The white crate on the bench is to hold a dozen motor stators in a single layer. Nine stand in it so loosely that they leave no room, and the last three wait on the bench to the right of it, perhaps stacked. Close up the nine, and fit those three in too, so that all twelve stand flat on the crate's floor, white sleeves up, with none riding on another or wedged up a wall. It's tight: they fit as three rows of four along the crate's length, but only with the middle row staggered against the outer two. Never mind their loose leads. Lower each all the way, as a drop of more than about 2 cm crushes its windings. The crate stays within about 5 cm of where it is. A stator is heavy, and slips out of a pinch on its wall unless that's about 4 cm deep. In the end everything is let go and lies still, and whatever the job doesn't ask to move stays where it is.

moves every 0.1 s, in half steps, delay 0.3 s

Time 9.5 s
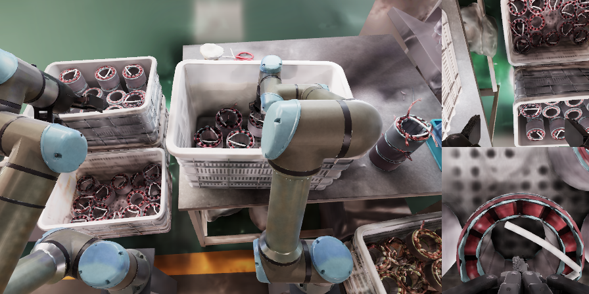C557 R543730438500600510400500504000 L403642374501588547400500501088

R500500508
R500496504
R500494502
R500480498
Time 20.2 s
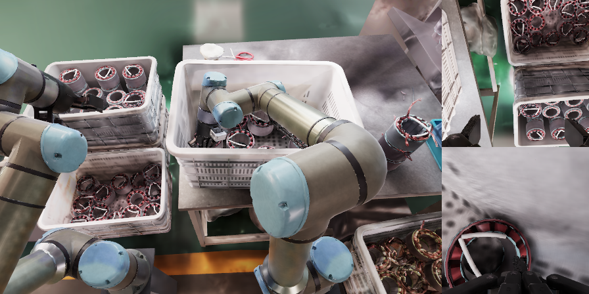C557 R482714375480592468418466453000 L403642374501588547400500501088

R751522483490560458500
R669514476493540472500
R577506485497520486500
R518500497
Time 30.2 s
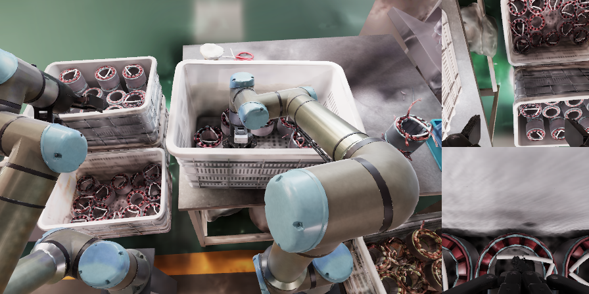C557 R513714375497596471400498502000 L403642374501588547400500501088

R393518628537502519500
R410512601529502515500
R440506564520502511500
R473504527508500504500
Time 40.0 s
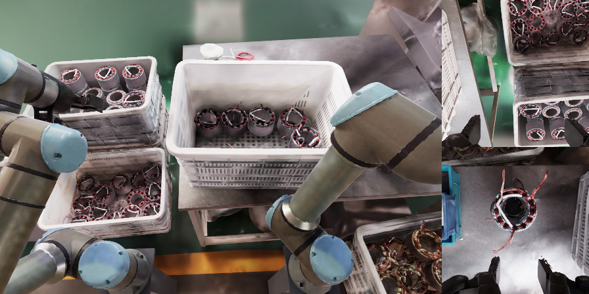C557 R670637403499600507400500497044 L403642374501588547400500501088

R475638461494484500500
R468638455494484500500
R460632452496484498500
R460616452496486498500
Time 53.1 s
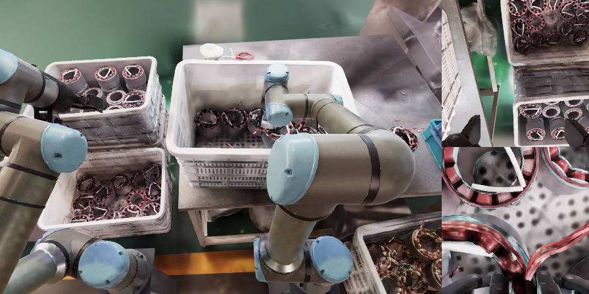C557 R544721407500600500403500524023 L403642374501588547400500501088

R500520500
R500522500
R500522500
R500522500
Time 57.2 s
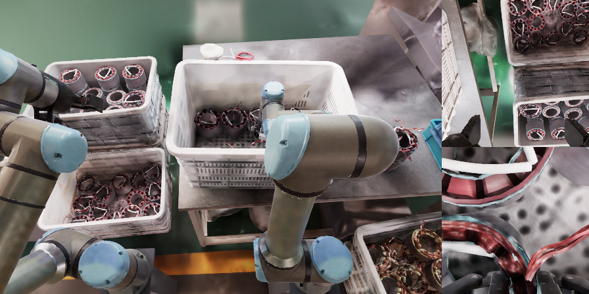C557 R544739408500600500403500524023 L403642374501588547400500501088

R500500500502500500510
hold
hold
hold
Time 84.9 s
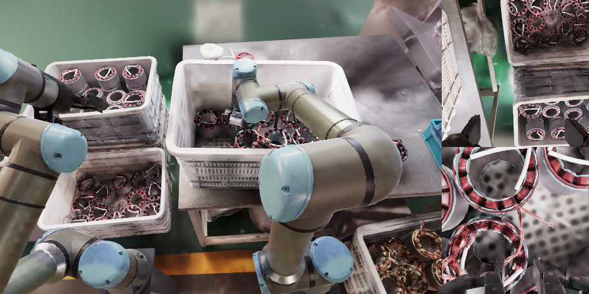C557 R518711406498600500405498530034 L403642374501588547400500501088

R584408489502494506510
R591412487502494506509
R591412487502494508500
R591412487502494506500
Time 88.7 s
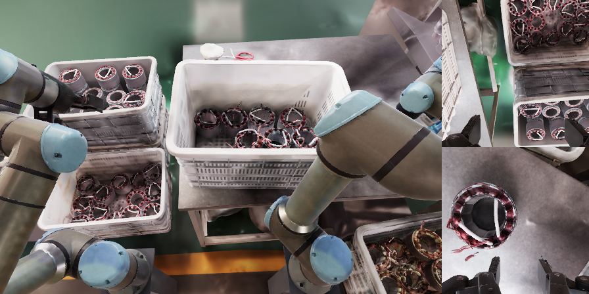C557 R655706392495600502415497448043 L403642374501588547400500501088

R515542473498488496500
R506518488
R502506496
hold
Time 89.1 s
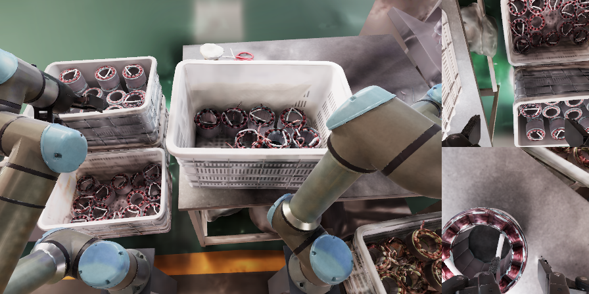C557 R661723384500600500423500436043 L403642374501588547400500501088

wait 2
R496506508500512500500
R489510516500526500500
R489518514500536500500
R496524506500536500500
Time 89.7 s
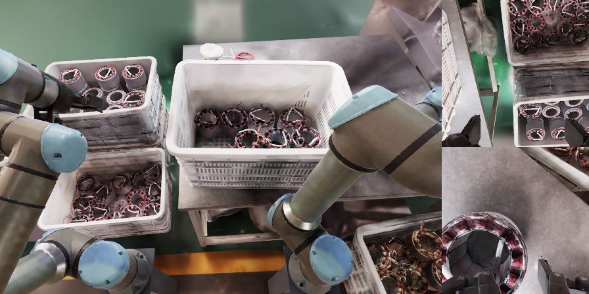C557 R662724383500600500424500435043 L403642374501588547400500501088

R500530500500522500500
R500530500500510500500
R500530500
R500530500
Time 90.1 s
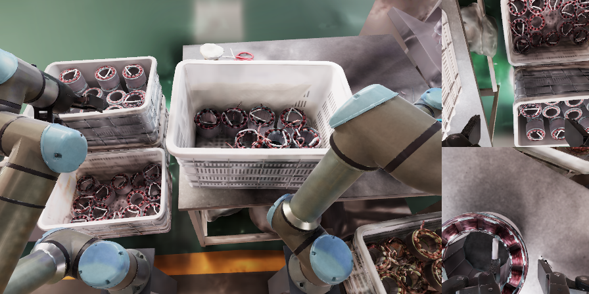C557 R660728385500600500412500452043 L403642374501588547400500501088

R500528500
R500526500
R500518500
R500518500
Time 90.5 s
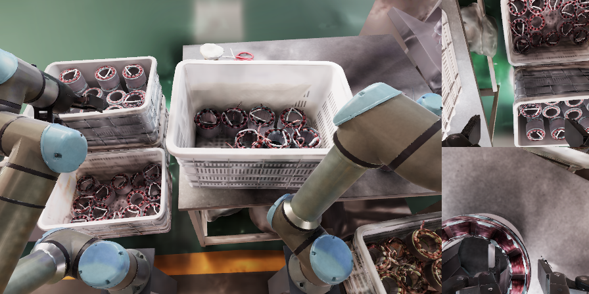C557 R660733385500600500411500454043 L403642374501588547400500501088

R500518500
R500520500
R500512500
R500510500
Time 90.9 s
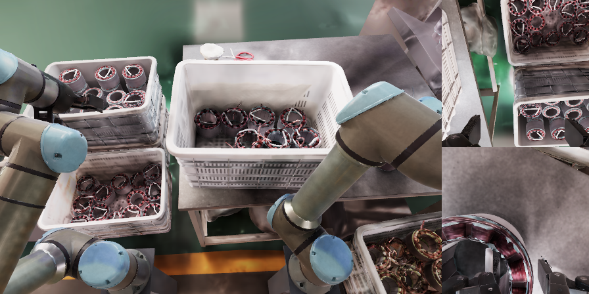C557 R660737385500600500411500454043 L403642374501588547400500501088

R500512500
R500514500
R500512500
R500510500
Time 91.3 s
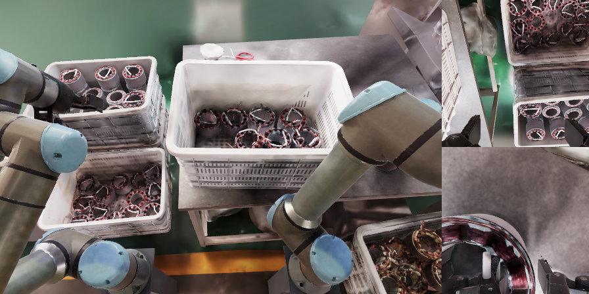C557 R660739385500600500411500454043 L403642374501588547400500501088

R498510500
R498508500
R500506500
hold
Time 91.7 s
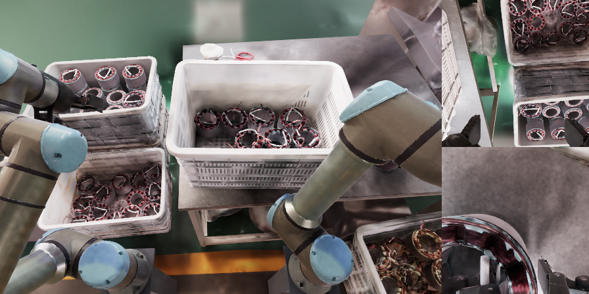C557 R660741385500600500411500454043 L403642374501588547400500501088

R500500500500500500460
R500498500500500500460
R500498500500500500460
R500498500500500500473
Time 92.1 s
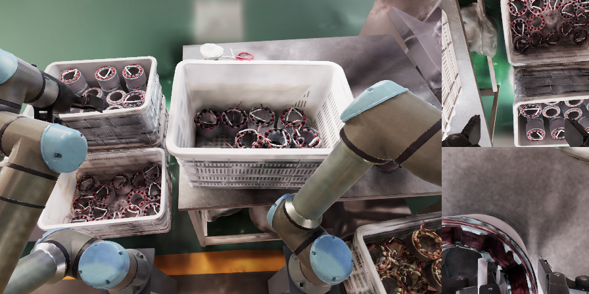C557 R660742385500600500411500454042 L403642374501588547400500501088

R498494500500500500477
R500492502500500500477
R500490502500500500477
R502488502
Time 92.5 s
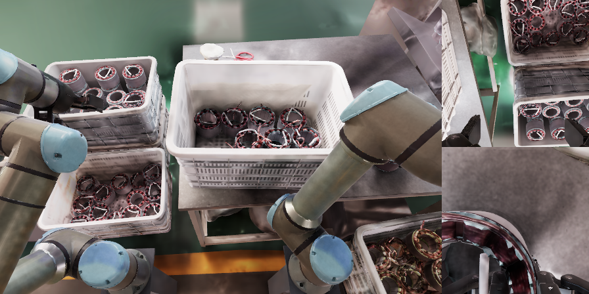C557 R660742385500600500411500454022 L403642374501588547400500501088

R504484502
R506480504
R506478506
R506478506
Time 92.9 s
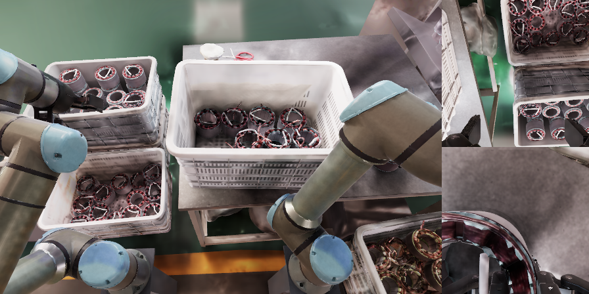C557 R659742384499600499411498454022 L403642374501588547400500501088

R506484504
R508488504
R506490504
R506490504
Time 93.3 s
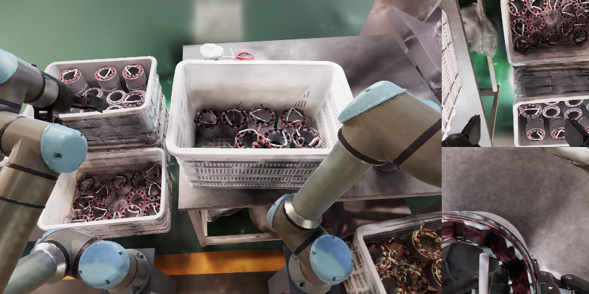C557 R659740384499600499411498454022 L403642374501588547400500501088

R506490504
R506492504
R504496504
R502498502
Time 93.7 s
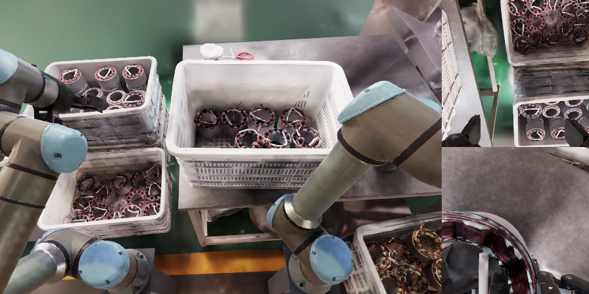C557 R659739384499600499411499454022 L403642374501588547400500501088

hold
hold
hold
R500492500
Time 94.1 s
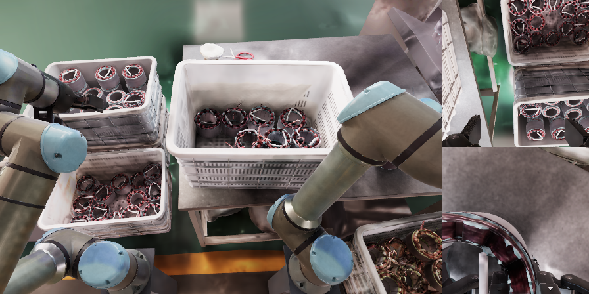C557 R660738385500600500411500454022 L403642374501588547400500501088

R500486500500498500490
R500474500
R500466500500496500490
R500456500
R500450500
R500444500500498500490
R500442500
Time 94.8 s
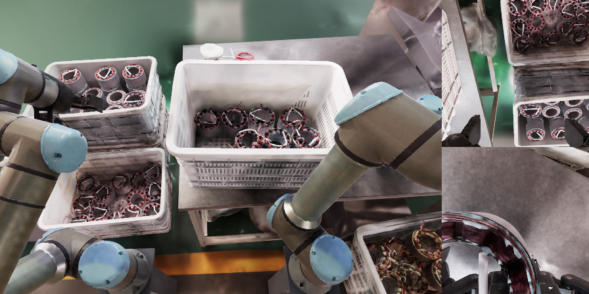C557 R660734385500600500412500452022 L403642374501588547400500501088

R500436500500496500490
R502432502
R502424502
R500420500500498500490
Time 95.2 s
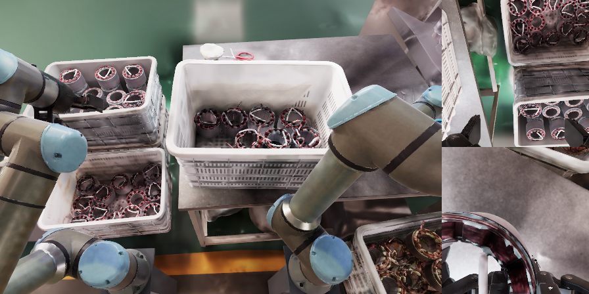C557 R660724385500600500413500451022 L403642374501588547400500501088

R498412500
R498408500500496500490
R492406502
R486408501
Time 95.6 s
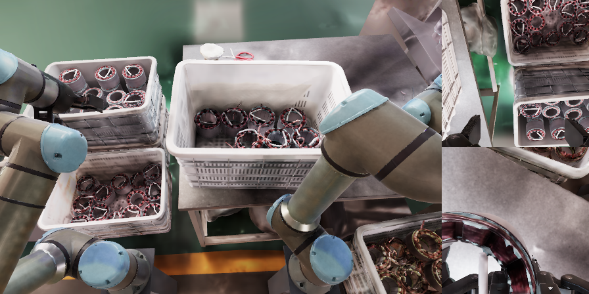C557 R660710385500600500413500450022 L403642374501588547400500501088

R474410503500498500490
R470412505
R458416506500496500490
R452422508
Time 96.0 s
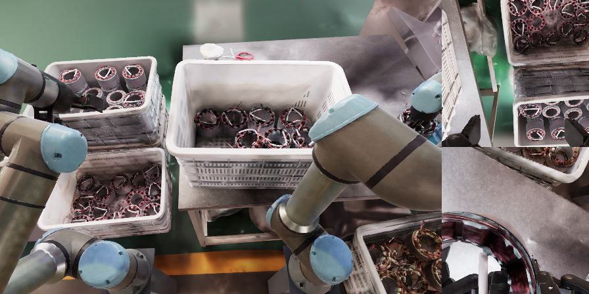C557 R658693385500600500414500449022 L403642374501588547400500501088

R440430510
R434434510500498500490
R428440509
R426442509500496500490
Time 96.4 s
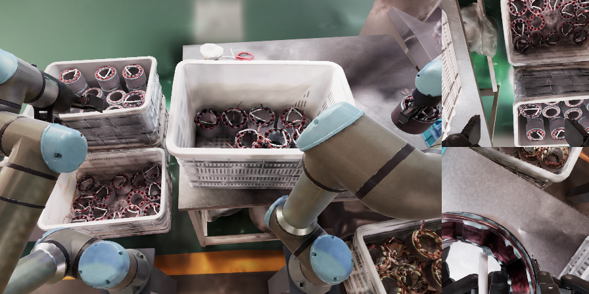C557 R651678386500600500415500447022 L403642374501588547400500501088

R426446511
R424446511
R424448511500498500490
R424448509
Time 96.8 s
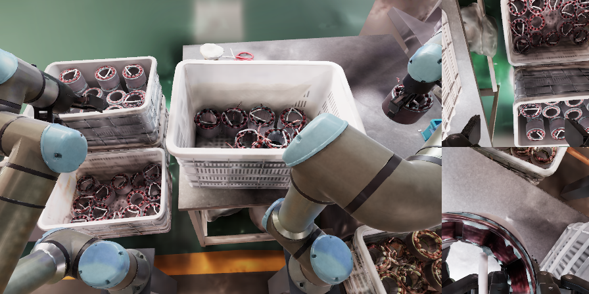C557 R637667388500600500416500446022 L403642374501588547400500501088

R424448511
R424448511500498500490
R424448511
R424446509500496500490
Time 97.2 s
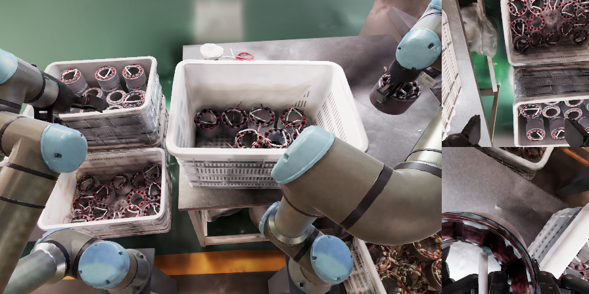C557 R623657390500600500417500445022 L403642374501588547400500501088

R424446509
R424446509
R424448511500498500490
R424448511
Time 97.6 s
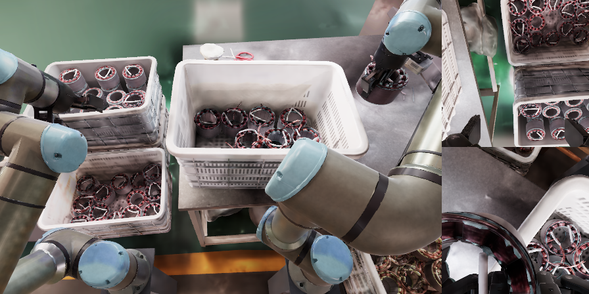C557 R609647392500600500418500443022 L403642374501588547400500501088

R434456510500496500490
R446464508
R470482505
R488494504
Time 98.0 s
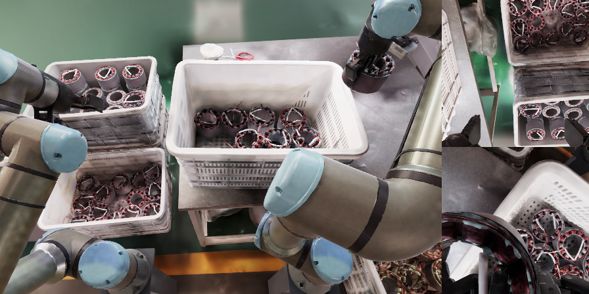C557 R595638394500600501418501442022 L403642374501588547400500501088

hold
R502504500
hold
hold
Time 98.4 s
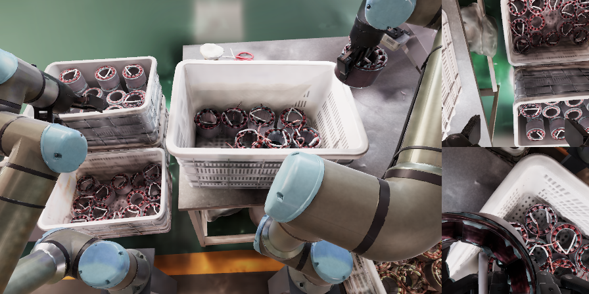C557 R590634395500600501419500441022 L403642374501588547400500501088

R498504502
R492510510498502500490
R483520521500508500490
R473530533500512500490
R460540543500516500490
R448550550500518500490
R436560556500522500490
R426566559500524500490
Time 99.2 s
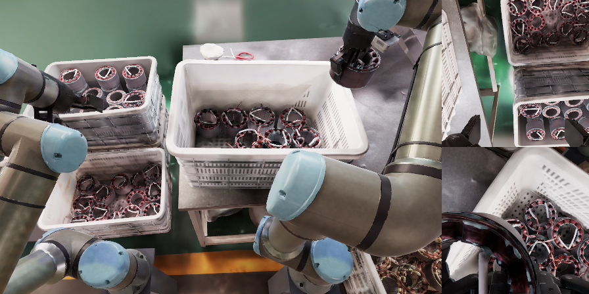C557 R586638399500600500416500446022 L403642374501588547400500501088

R412574561500526500490
R402582556500528500490
R390588552500530500490
R382592548500532500490
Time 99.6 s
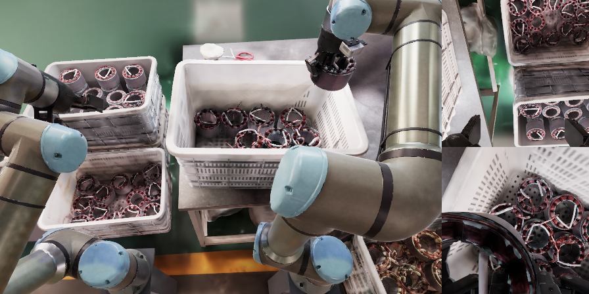C557 R574649409500600500409500458022 L403642374501588547400500501088

R372596539500532500490
R367602529500532500490
R361602519500532500490
R360602509500532500490
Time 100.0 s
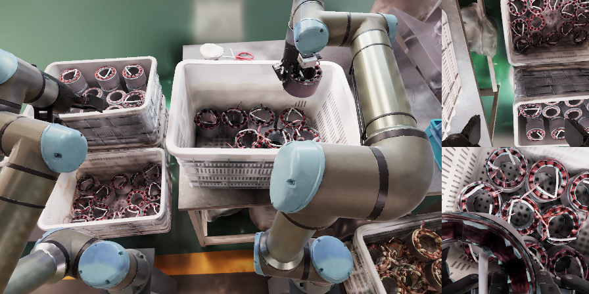C557 R554665418500600500403500477022 L403642374501588547400500501088

R360600497500532500490
R364600487500532500490
R369596479500530500490
R377590471500528500490
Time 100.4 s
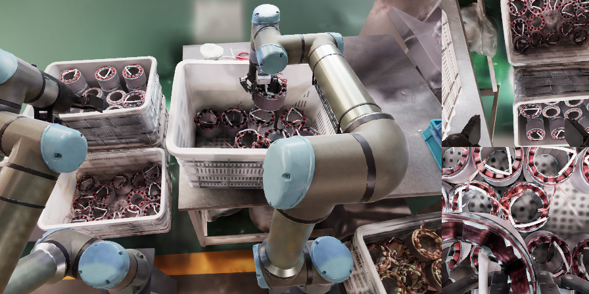C557 R529684422500600500400500497022 L403642374501588547400500501088

R385584466500526500490
R397576464500524500490
R411568463500520500490
R425558465500518500490
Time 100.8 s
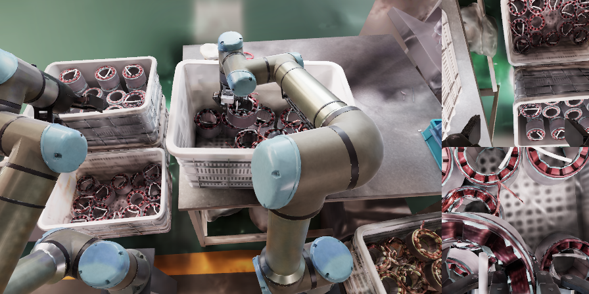C557 R505701418500600500401500516022 L403642374501588547400500501088

R441546468500514500490
R457534476500510500490
R475520485
R490510494
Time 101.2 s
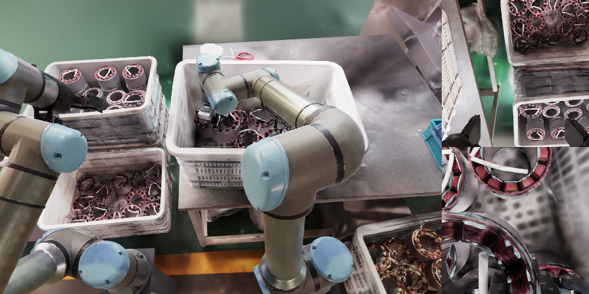C557 R489713411500600500404500529022 L403642374501588547400500501088

R498502498
hold
hold
hold
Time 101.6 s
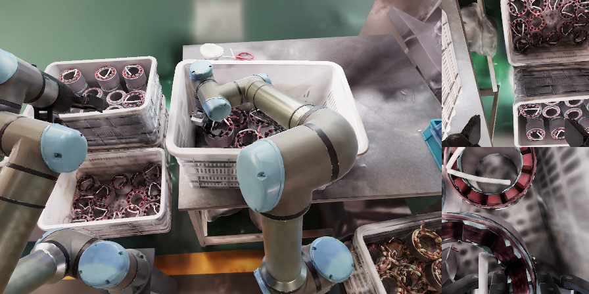C557 R485717409500600500405500532022 L403642374501588547400500501088

R498508498
R496514500
R496520500
R498520500
R500522498
R498522500
R498522500
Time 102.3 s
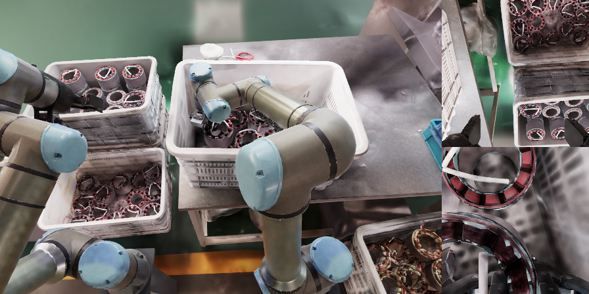C557 R484719409500600500405500532022 L403642374501588547400500501088

R498520500
R500520498
R500520500
R500522500
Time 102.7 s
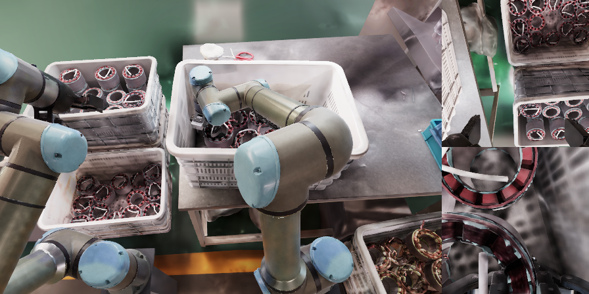C557 R484723409500600500405500532022 L403642374501588547400500501088

R500522500
R500522500
R500522500
R500522500
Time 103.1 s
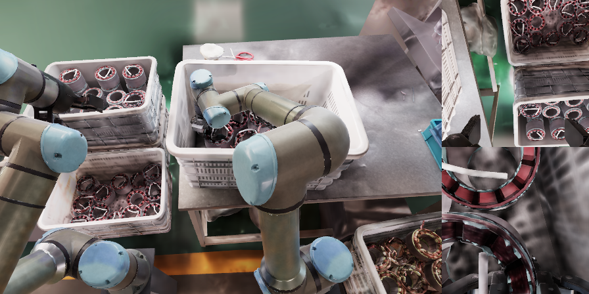C557 R484727409500600500405500532022 L403642374501588547400500501088

R500522498
R500520500
R500520500
R500514500
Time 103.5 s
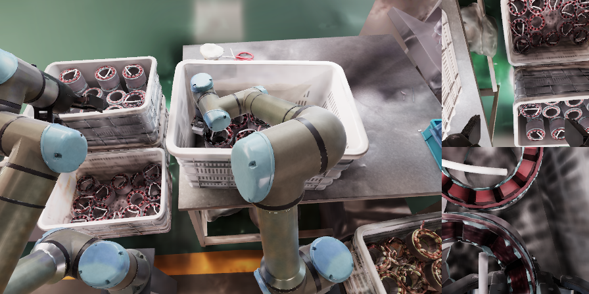C557 R484730409500600500405500532022 L403642374501588547400500501088

R500512500
R500512500
R500514500
R500514498
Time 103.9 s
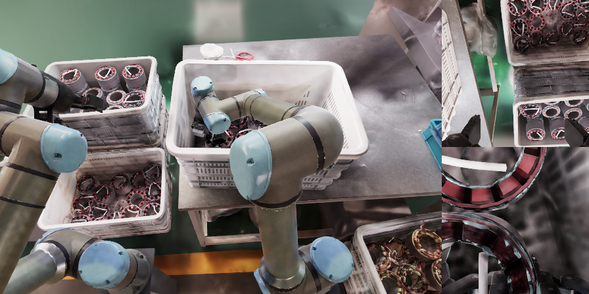C557 R484733409500600500405500532022 L403642374501588547400500501088

R500512500
R500512500
R500510500
R500508500
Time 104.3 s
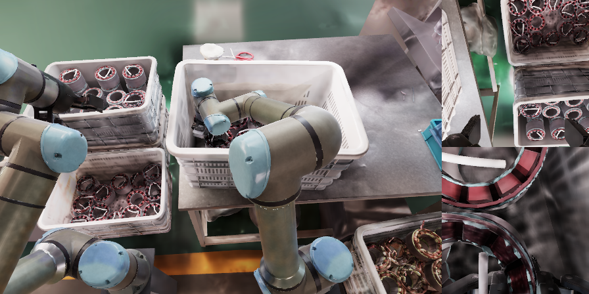C557 R484735409500600500405500532022 L403642374501588547400500501088

R500506498
R500506500
R500508500
R500508500
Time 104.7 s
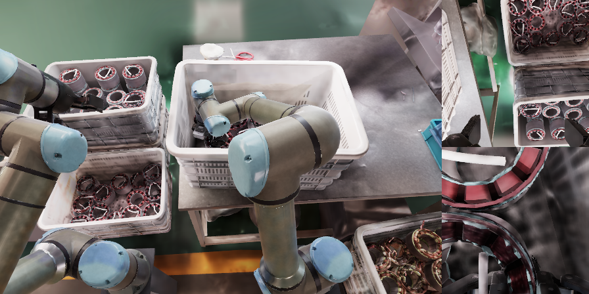C557 R484737409500600500405500532022 L403642374501588547400500501088

R500508500
R500506500
R500506500
R500504500
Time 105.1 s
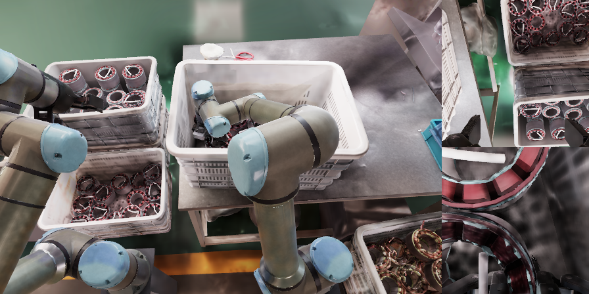C557 R484738409500600500405500532022 L403642374501588547400500501088

R500506498
R500506500
R500506500
R500506500
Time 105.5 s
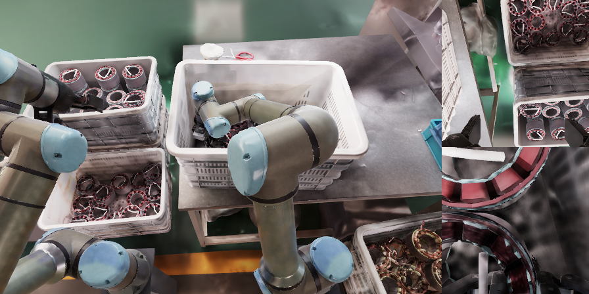C557 R484739409500600500405500532022 L403642374501588547400500501088

R500508500
R500508500
R500508498
R500508498
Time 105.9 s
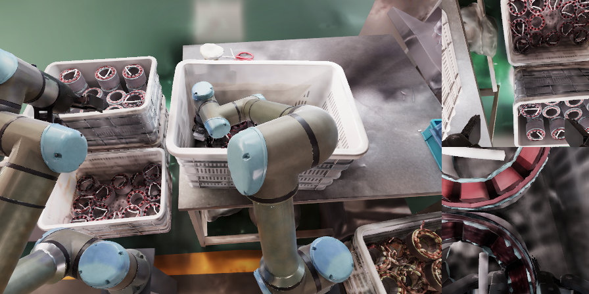C557 R484739409500600500405500532022 L403642374501588547400500501088

R500508498
R500508496
R500508496
R500508496
R500500500
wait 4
R500502500502500500514
